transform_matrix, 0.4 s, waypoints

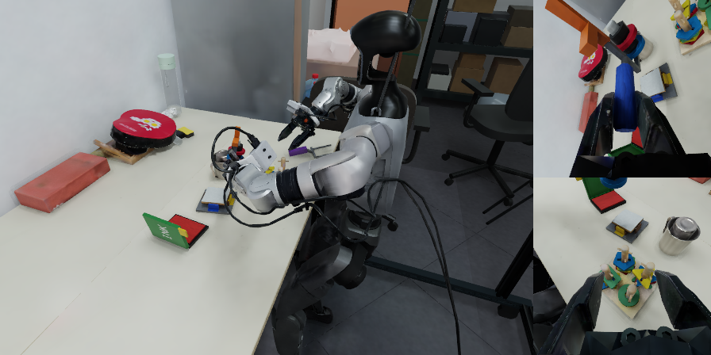R 232 -48 147, 52 62 -59, 77 -64 1, 54. L 295 193 193, 59 -71 -38, -59 -6 -81, 20. Camera -16 792 627, 28 -77 -57, -94 -35 0
right matrix: 0.370 0.770 0.519 0.232 0.455 -0.637 0.622 -0.048 0.810 0.006 -0.587 0.147; gripper: 0.054
left matrix: -0.551 -0.589 0.591 0.295 -0.699 -0.061 -0.713 0.193 0.456 -0.806 -0.378 0.193; gripper: 0.020

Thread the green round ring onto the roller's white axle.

right matrix: 0.411 0.745 0.526 0.234 0.456 -0.667 0.589 -0.051 0.790 -0.002 -0.613 0.126; gripper: 0.055
left matrix: -0.552 -0.590 0.590 0.295 -0.698 -0.060 -0.713 0.193 0.456 -0.805 -0.378 0.193; gripper: 0.008
